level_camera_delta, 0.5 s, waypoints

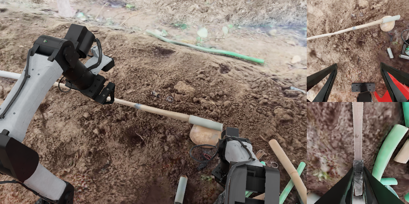R 259 867 451, 19 98 0, 68 -13 -72, 21. L -168 573 609, 25 90 36, 84 -1 -55, 98. Camera 1240, 0 71 71, 100 0 0

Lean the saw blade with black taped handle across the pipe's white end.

R497430520514493498479
